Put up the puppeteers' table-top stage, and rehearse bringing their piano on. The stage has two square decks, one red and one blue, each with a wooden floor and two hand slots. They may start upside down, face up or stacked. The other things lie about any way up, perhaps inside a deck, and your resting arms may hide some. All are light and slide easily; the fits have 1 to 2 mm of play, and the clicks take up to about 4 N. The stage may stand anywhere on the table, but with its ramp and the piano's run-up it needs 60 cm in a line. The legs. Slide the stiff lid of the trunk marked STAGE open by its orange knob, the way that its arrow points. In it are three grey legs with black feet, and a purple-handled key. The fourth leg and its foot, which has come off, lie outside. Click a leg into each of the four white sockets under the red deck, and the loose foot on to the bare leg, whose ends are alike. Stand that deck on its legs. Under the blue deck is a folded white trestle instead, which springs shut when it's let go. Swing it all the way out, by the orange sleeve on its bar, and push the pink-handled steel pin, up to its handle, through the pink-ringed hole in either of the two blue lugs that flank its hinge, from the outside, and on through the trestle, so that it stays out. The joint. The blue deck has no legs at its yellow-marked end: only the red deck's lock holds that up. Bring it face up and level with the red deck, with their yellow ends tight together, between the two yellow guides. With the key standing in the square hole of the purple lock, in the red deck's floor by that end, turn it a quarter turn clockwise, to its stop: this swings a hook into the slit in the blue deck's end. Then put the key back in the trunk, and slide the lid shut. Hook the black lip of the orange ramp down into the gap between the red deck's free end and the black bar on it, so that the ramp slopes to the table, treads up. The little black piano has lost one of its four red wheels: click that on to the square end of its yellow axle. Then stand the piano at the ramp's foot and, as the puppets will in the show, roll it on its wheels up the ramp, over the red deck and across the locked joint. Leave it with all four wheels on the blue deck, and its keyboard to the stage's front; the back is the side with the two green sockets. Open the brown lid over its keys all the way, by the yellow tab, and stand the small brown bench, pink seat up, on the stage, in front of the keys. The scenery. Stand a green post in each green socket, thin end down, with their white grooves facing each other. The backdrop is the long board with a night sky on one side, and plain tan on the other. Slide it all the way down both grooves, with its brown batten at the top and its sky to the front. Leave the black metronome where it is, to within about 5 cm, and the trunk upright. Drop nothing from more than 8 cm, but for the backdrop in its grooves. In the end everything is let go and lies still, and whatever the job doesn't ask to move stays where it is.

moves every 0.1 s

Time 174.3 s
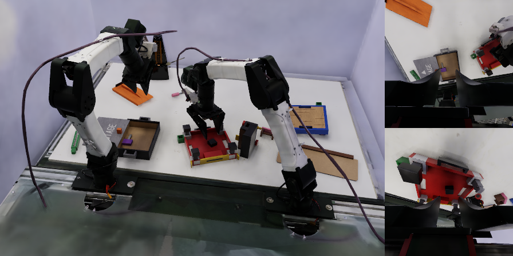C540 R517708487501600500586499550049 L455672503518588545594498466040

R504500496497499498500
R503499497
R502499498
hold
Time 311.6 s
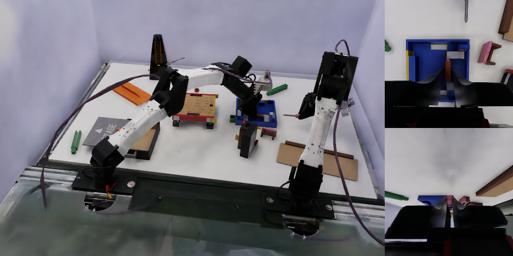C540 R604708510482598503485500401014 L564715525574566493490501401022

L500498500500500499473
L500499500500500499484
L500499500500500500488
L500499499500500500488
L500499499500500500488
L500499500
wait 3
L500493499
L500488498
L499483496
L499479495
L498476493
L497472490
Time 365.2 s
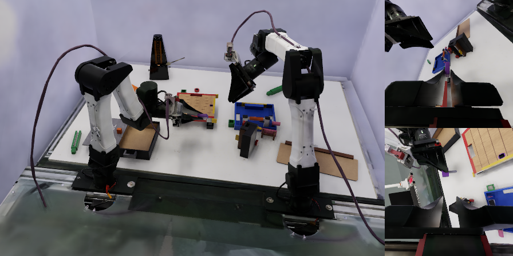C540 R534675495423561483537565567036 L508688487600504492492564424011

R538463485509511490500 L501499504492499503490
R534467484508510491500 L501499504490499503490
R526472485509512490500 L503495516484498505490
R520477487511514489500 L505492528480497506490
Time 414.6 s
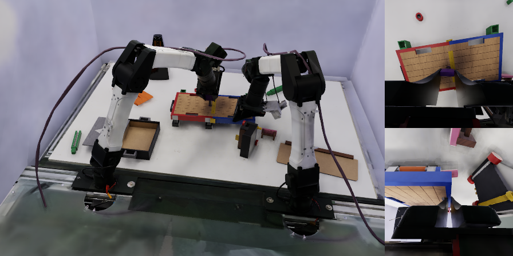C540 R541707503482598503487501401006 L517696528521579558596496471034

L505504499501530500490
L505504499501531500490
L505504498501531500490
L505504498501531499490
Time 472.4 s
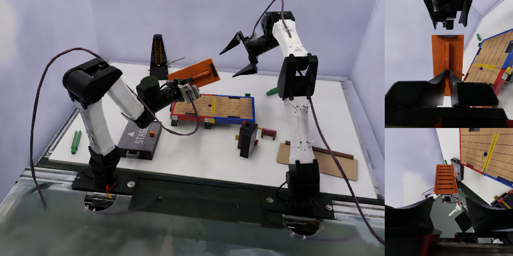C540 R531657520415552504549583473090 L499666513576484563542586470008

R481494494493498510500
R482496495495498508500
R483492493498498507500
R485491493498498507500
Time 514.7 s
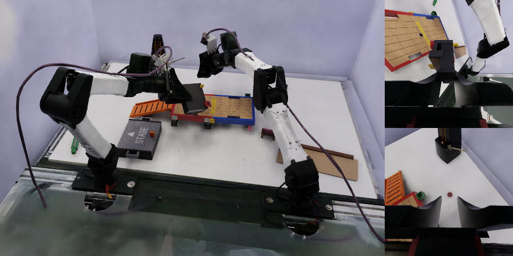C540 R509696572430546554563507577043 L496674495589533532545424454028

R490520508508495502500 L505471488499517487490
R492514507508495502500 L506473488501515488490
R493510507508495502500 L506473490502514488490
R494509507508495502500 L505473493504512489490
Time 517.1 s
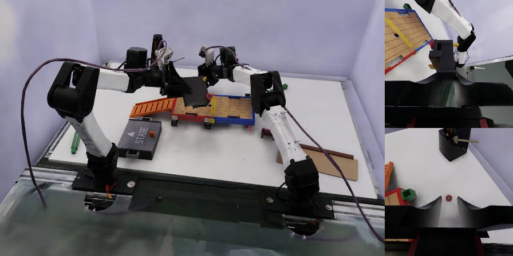C540 R505707575423539551556501583043 L497665492598518513522415452028

R500502499 L499505500
L499506500
L499505500
L500504500
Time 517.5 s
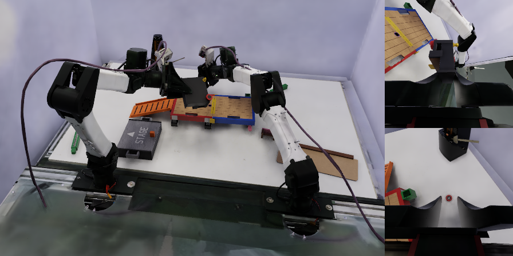C540 R505707575423539551556501583043 L497666492597518513522415452028

L500503501
L500502500
hold
hold
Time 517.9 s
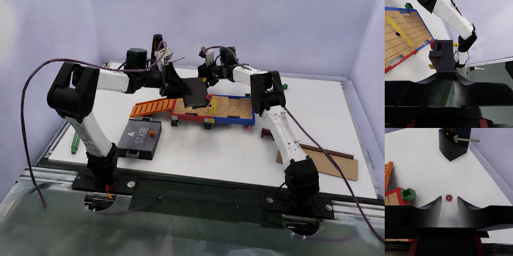C540 R505708575423539551556501583043 L497666492597518514523415453028

hold
hold
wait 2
R497506500
R495511499499500500500
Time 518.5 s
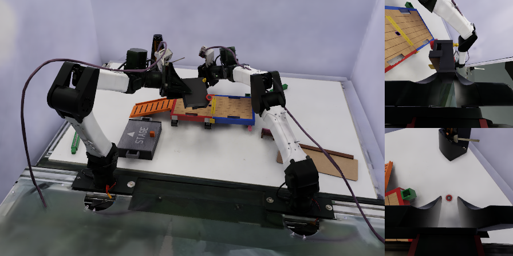C540 R505708575423539551556501583043 L497667492597519514523415453028

R494513500
R494513501
R494508502
R494503504
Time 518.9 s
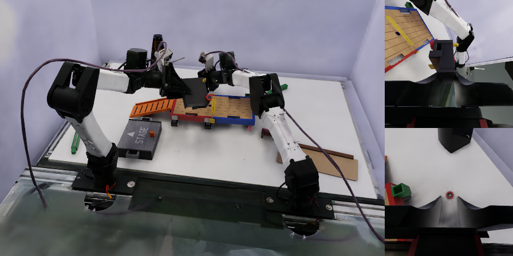C540 R506715574424542549556504583043 L497667492597519514523415453028

R493498505503501502500
R493496507504501502500
R493498507503501502500
R493499506503501502500
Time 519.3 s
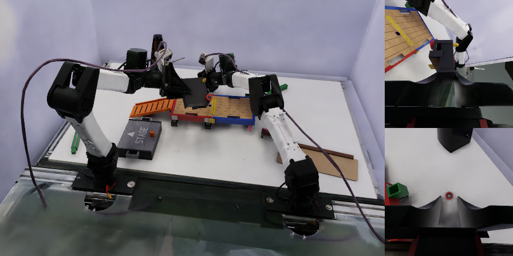C540 R505716575424541550556503583043 L497667492597519514523415453028

R493498504
R494499502
R494499502
R494499502
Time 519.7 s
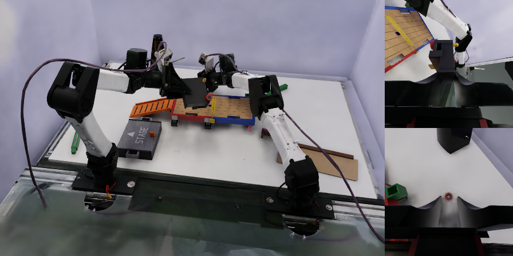C540 R505716575423540550556502583043 L497667492597519514523415453028

R494499501
R495499501
R495499501
R496499501
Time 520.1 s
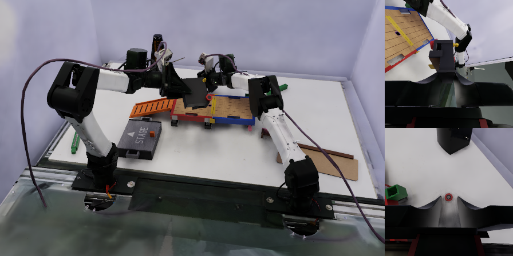C540 R505716575423539551556502583043 L497667492597519514523415453028

R497499501
R498498501
hold
hold
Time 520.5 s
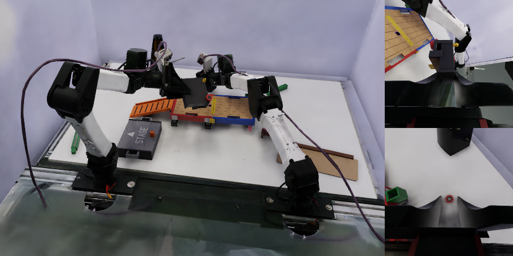C540 R503716576423539551556502583043 L497667492597519514523415453028

hold
hold
hold
hold
R501499500500500499465
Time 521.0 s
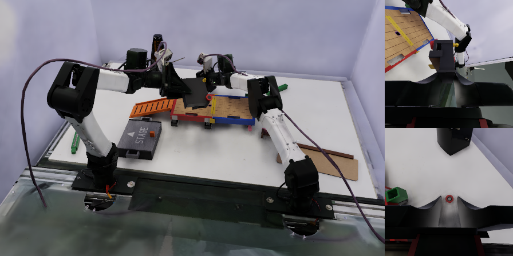C540 R504716576423539551556502583043 L497667492597519514523415453028

R501499500500500499465
R501499500500499500476
R500499500500499500488
R500499500500499500488
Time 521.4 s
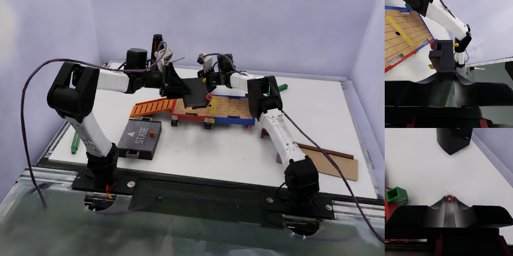C540 R504716576424540551557503582021 L497667492597519514523415453028

R500499500500499500488
hold
hold
hold
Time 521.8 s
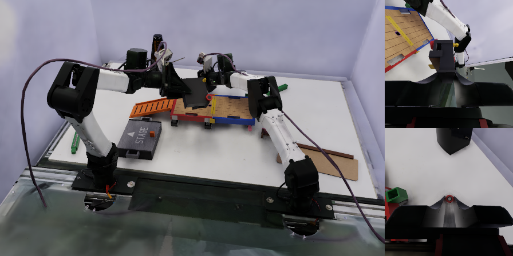C540 R504716576424540551557503582021 L497667492597519514523415453028

hold
R500491500 L501511490499503502490
R500484499 L501523480497506503490
R499480499 L501529475496507504490
R509471501499500503490 L514520487498511504490
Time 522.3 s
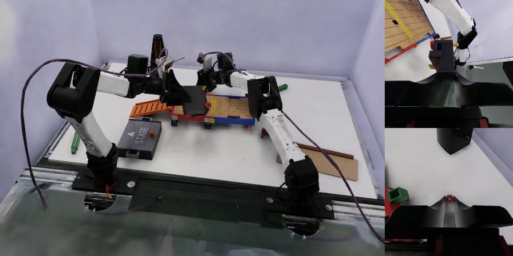C540 R504715575424541550556503583021 L497672489597522511524413457028

R519461502498500506490 L526506504501514503490
R524456503497500507490 L533498516503515503490
R530445504498501509490 L535490526506514501490
R532432504500501509490 L533485526507513500490
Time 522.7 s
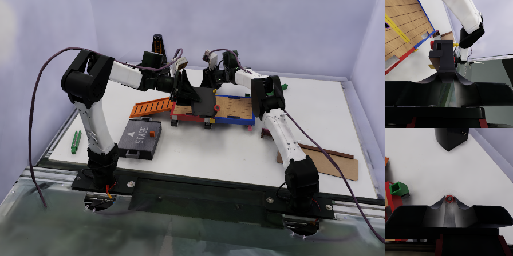C540 R510714576423542548556510582021 L506675494596526499523413456028

R528424502502500510490 L533485527507513499490
R516430499503499508490 L523489517505510499490
R507439497504499507490 L514492507504508499490
R506440494505498506490 L508487510503507496490
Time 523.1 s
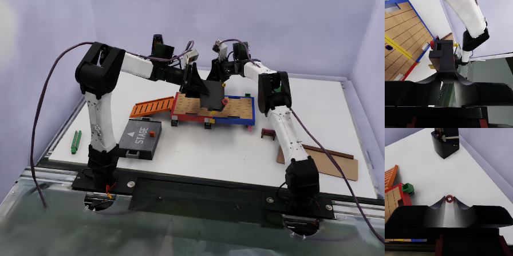C540 R517704577421538548556513582021 L513674501596527494521414453028

R510436492506499505490 L511477521504508493490
R514429490507499505490 L514471534505508490490
R514434493507500504490 L510476526504507492490
R516431493509500504490 L504482514503505494490
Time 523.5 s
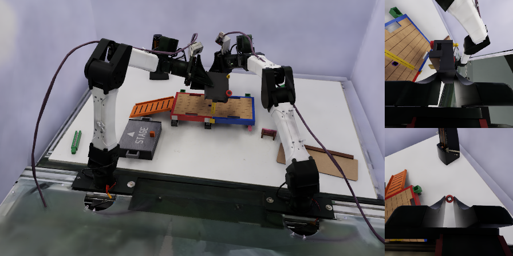C540 R519693575420534549555512583021 L517670509597522490514414450028

R515433489510499503490 L501486503503504496490
R515435485510499503490 L501486500503503496490
R515429482513499502490 L501487501503503497490
R515424481516499502490 L501487501503503497490
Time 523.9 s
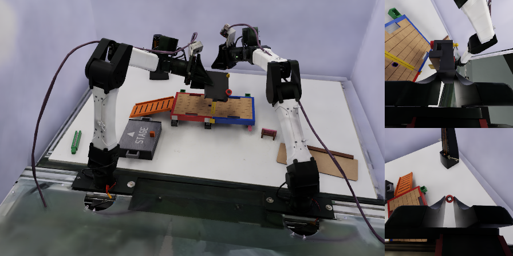C540 R522683572419532549555510583021 L517669509597521488512414450028

R515422481518499501490 L501488501503502497490
R514422479519499501490 L501493501
R514426477519499501490
R514432475518500500490
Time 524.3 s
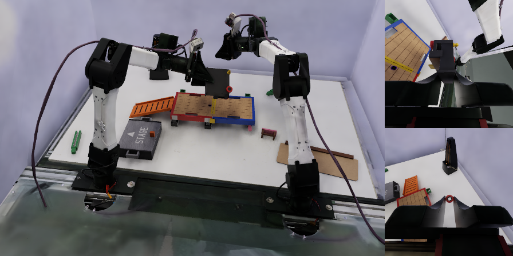C540 R525668567419527552554502584021 L517666509597519487509415448028

R515435473518500500490
R515436471519500500490
R515438469519500500490
R516439467519500499490
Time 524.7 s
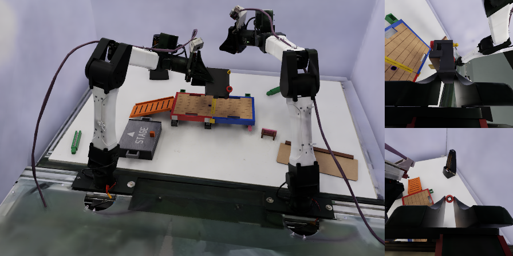C540 R528654558419521554554491584021 L517666509597519487509415448028

R515440465520500499490
R515444463519501499490
R515448461519501499490
R515450459519501499490
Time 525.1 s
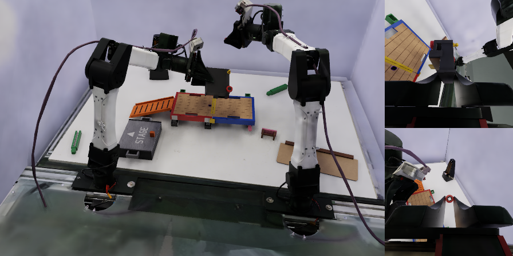C540 R531644550419516556553481582021 L517666509597519487509415448028

R515453460519501499490
R515457458519501499490
R514460456519502498490
R514464455518502498490
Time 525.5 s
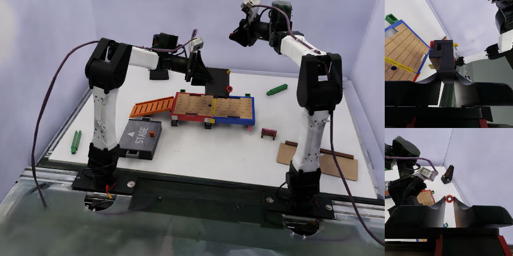C540 R535633536419509558553468579021 L517666509597519487509415448028

R514466454518502498490
R514469453519503498490
R514474454518503499490
R513480453517503499490
